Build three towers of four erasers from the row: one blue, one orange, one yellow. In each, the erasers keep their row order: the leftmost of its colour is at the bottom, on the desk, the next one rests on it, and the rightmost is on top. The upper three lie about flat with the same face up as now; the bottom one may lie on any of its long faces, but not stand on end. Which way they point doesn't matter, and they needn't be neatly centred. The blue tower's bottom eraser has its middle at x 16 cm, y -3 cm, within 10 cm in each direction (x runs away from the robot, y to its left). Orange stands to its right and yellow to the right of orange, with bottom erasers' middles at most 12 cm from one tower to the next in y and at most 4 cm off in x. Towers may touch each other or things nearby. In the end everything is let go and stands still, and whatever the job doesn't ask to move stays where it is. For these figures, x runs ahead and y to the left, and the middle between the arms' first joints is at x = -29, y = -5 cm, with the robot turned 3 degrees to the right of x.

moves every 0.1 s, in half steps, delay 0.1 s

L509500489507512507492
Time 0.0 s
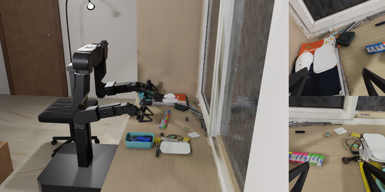C519 R514675636594534489490497401099e393675638 L527674750593534488477531408099e412673786

R500502496 L515498474516524514492
R500502496 L531482474521526512487
R500502496 L539484469521528512492
L536494460520528516487
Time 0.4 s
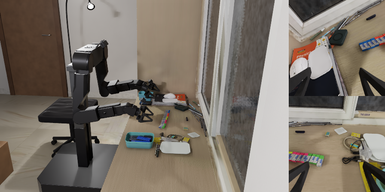C519 R514675636594534489490497401099e393675638 L529674745587544478460537416085e420670790

L534500464520526516492
L534498466520528516487
L535502468522528516492
L537504472522526516488
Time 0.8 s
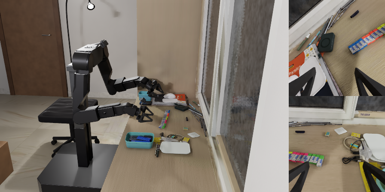C519 R514675636594534489490497401099e393675638 L535673735575557467439541432068e436666793

L535508470520524518492
L537512470520524518487
L535516472522526518492
L535522474522526518500
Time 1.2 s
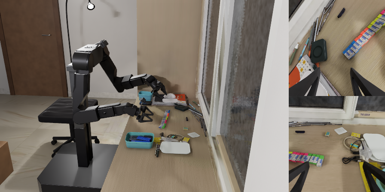C519 R514675636594534489490497401099e393675638 L541673727561570462423541451052e453659792

L533526474520524518500
L529534474520524520500
L525540471520526520500
L521546469520526520500
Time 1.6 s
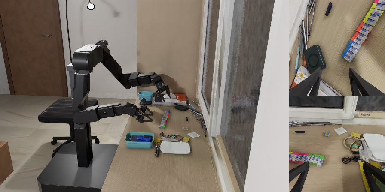C519 R514675636594534489490497401099e393675638 L547678723545581464411537473050e467651789

L515548474518524520500
L511536489512512513500
L508534497511510511500
L502532496513516511500
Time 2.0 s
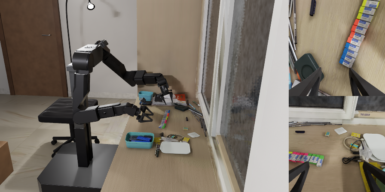C519 R514675636594534489490497401099e393675638 L549684719531589466405530490050e478643784

L505530493513514511500
L507516489509510507500
L504518496511510509500
L500520498511514511500
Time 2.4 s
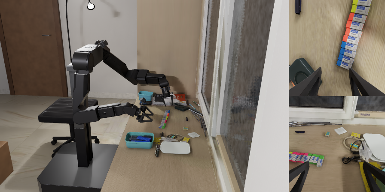C519 R514675636594534489490497401099e393675638 L549689718523593469403524501050e483638781

L502518496513514509500
L504514498511512507500
L500514496514518513500
L500514500520524516500
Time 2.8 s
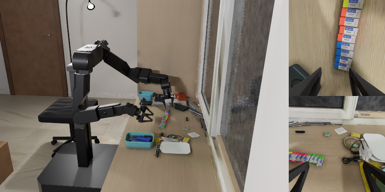C519 R514675636594534489490497401099e393675638 L549692718513596474402517513050e487633777

L508504499515514508500
L506500499508502503500
L498506504
L494508503
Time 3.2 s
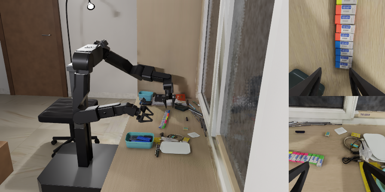C519 R514675636594534489490497401099e393675638 L550692718507598480403511522050e493626771

L496506496
L495506494
L496506496
L496504496
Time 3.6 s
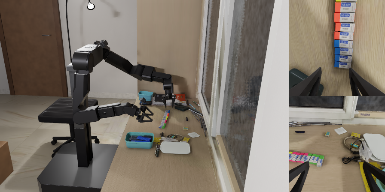C519 R514675636594534489490497401099e393675638 L550692718506598481403511522050e493626771

L498504498
hold
hold
hold
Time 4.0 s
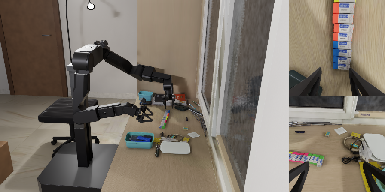C519 R514675636594534489490497401099e393675638 L549693718506598481403510522050e493626771

hold
L496506504500502500500
L493514505500504498500
L491518513502506498500
L490518515
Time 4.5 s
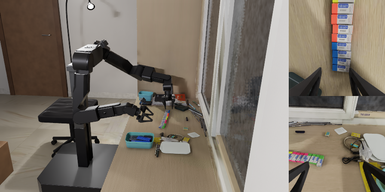C519 R514675636594534489490497401099e393675638 L548695717505598480403510523050e493626771

L494512519502504498500
L500506520
L503510522e502488516
L505514522e503488512
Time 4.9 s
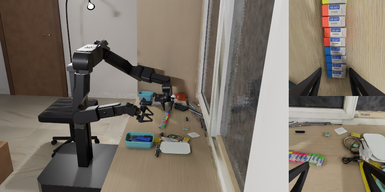C519 R514675636594534489490497401099e393675638 L546698716505598479404510526050e492627771

L505510526
L511500525
L509500525
L509500525
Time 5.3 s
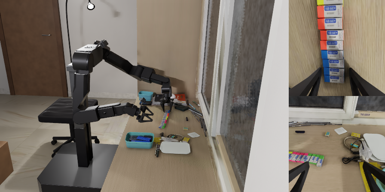C519 R514675636594534489490497401099e393675638 L545699716504598478404510527050e492626771

L509498525
L507500523
L506500515
L503500506
hold
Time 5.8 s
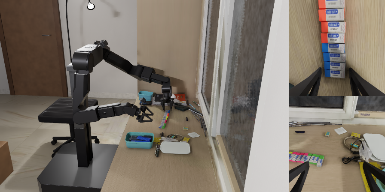C519 R514675636594534489490497401099e393675638 L546699718505598479404511526050e492626772

hold
L503500506500498500500
L505500509
L505500507
L503500506
hold
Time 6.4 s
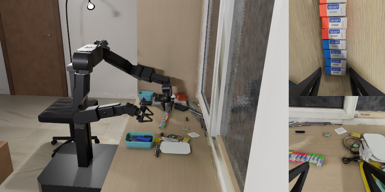C519 R514675636594534489490497401099e393675638 L547699720506598480404511526050e492626773

hold
hold
L502500498500498502476
L502500498500498502476
L499498494498498500487
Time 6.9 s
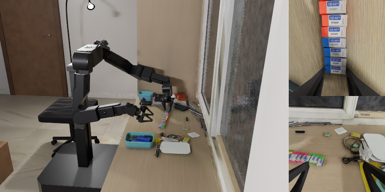C519 R514675636594534489490497401099e393675638 L547699721505598481404510525036e492626773

L497498488498500500493
L497498488496502500493
L497500490498502500493
L500498502
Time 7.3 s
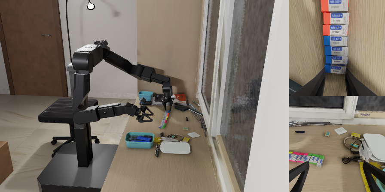C519 R514675636594534489490497401099e393675638 L547699721505598480404510524034e493625773

L503494510
L508486513
L514478520
L518464518
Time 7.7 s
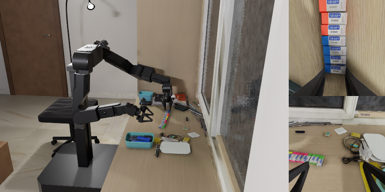C519 R514675636594534489490497401099e393675638 L547699721504598480404509525034e493625773

L518454514
L492464503
L473472493e480522537
L446488484496500498490e467542544
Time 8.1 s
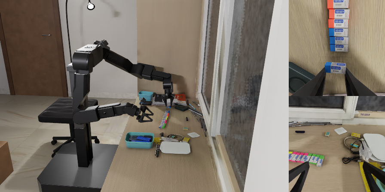C519 R514675636594534489490497401099e393675638 L548691723505598481403510524034e492625776

L430502490
L424506483496502500490
L429498480
L437498481498500496490
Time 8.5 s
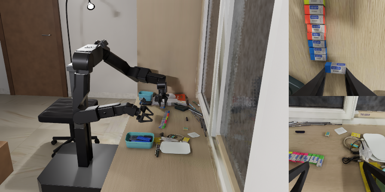C519 R514675636594534489490497401099e393675638 L535692720505598482403509523034e485634783

L444502484
L452504487
L465508492
L475510497e492502515
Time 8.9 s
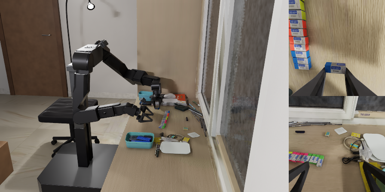C519 R514675636594534489490497401099e393675638 L525693717506598481403510523034e480640786

L478512499e496498515
L480512504
L484506500
L484512500
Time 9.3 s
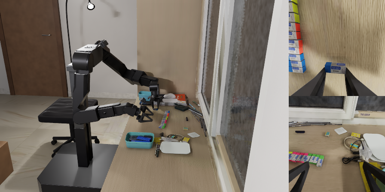C519 R514675636594534489490497401099e393675638 L522694716507598481403511522034e478640787

L486518502500500502490
L490520503
L492518503
L492512503
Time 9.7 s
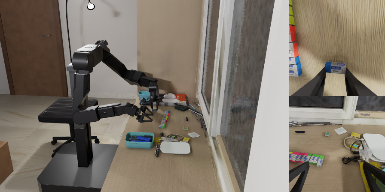C519 R514675636594534489490497401099e393675638 L521696715506598480403511522034e478641787

L494508503
L496506500
L496506500
L496506500
L496504500
L496504500
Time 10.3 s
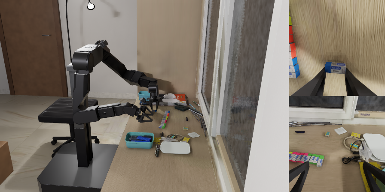C519 R514675636594534489490497401099e393675638 L520697715506598480403510522034e477642787

hold
hold
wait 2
L500506502500500500507
L500512500
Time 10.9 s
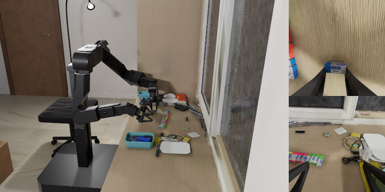C519 R514675636594534489490497401099e393675638 L520697715506598480403510522034e477642787

L498508500500500500525
L498506500500500502524
L500502500500500502516
hold
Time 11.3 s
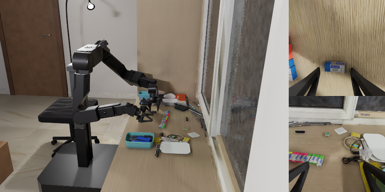C519 R514675636594534489490497401099e393675638 L520698716506598480403511522056e477642787

hold
hold
hold
L506486499
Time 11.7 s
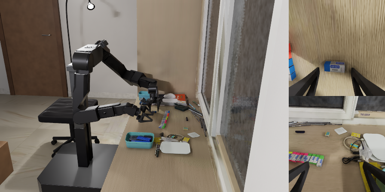C519 R514675636594534489490497401099e393675638 L520699716506598480403510522057e477642787

L508472499
L528460497
L548452496
L566460498
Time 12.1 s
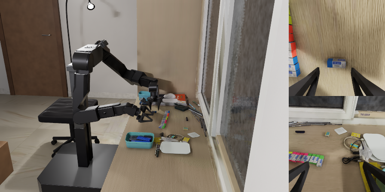C519 R514675636594534489490497401099e393675638 L522695716505598480403509523057e479640787

L572474498500500498500
L569488490500502498493
L559496491500500500493
L548498495500498502495
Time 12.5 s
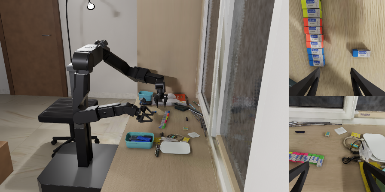C519 R514675636594534489490497401099e393675638 L535690717506598480403511524053e486633783

L538504496
L532506494
L523504491
L519502492
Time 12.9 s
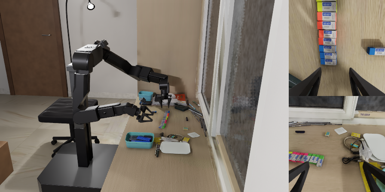C519 R514675636594534489490497401099e393675638 L542692717505598480403510523050e490628778

L519500492500502498500e518474482
L515502490e516476484
L514504496
L511508493
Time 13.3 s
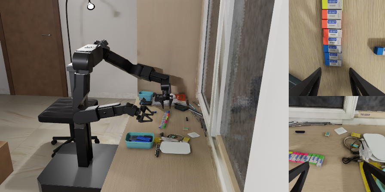C519 R514675636594534489490497401099e393675638 L544693717505598480403510524050e492625775

L509506489
L507498487
L507492489
L505492489
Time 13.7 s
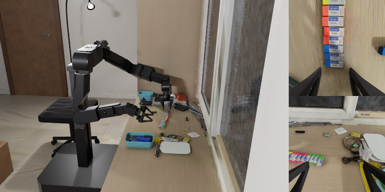C519 R514675636594534489490497401099e393675638 L545695717505598480403510523050e493624774

L505492489
L505492489
L503494492
L501498494
hold
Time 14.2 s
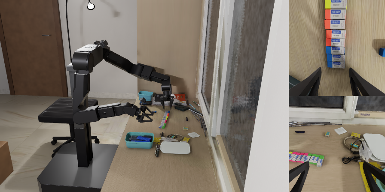C519 R514675636594534489490497401099e393675638 L546694716505598480403510524050e493624773

hold
hold
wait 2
L500506500
L502514502500498500500
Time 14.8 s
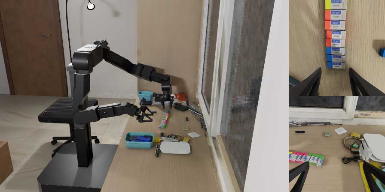C519 R514675636594534489490497401099e393675638 L546694716506598480403511524050e493624773

L500518502
L498518502500496502500
L496520502
L494522501
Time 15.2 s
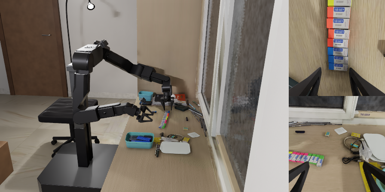C519 R514675636594534489490497401099e393675638 L547696716507598480403511522050e494624772

L494518503
L492512501
L494508501
L494508501
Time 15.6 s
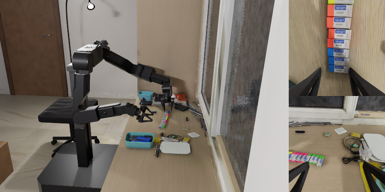C519 R514675636594534489490497401099e393675638 L547698716507598480403511522050e494624771

L494508501
L494508501
L494508501
L494506501
L496504500
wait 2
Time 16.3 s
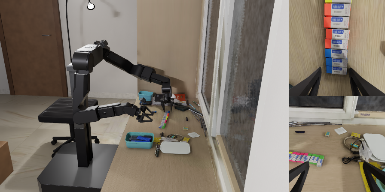C519 R514675636594534489490497401099e393675638 L546699716506598480403510522050e493624771

hold
L500500500500500500476
L500500500500500500476
L500500500500500500487
L500500500500500500493
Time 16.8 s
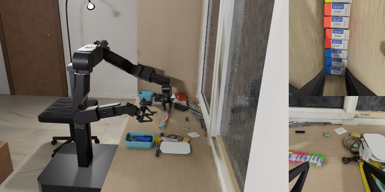C519 R514675636594534489490497401099e393675638 L546699716506598480403510522034e493624771

L500500500500500500493
L500500500500500500493
L501498508
L502496516
L510486521
L515476522
L519464526
L523452524
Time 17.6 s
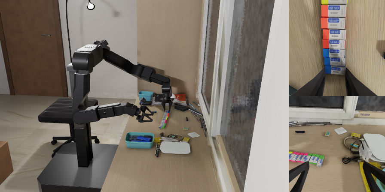C519 R514675636594534489490497401099e393675638 L546698716504598480403509523034e493624772

L504456520
L485460510
L458474501
L439488499498502498490
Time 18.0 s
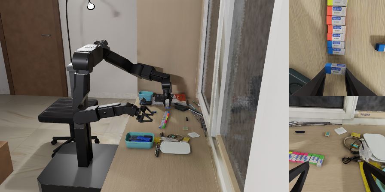C519 R514675636594534489490497401099e393675638 L544691718505598482403509521034e492625776

L435492497
L441486497496504496490
L445488498496504496490
L454494503
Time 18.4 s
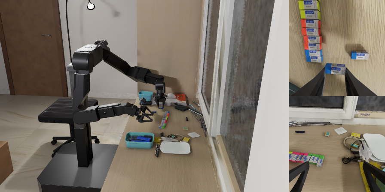C519 R514675636594534489490497401099e393675638 L531691716504598481403509523034e486633783

L462496504
L472498505
L479500506
L483502510e494496521
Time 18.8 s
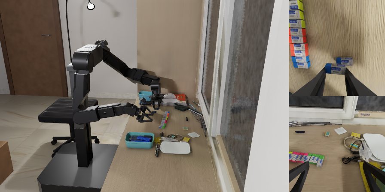C519 R514675636594534489490497401099e393675638 L523692714505598480403509524034e482637786

L487502514e496492521
L490500517
L497500512
L495504511
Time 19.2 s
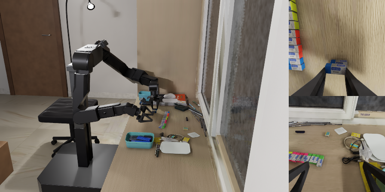C519 R514675636594534489490497401099e393675638 L521693714505598480403510523034e481637788

L493512513
L495510513
L500504514
L504498514
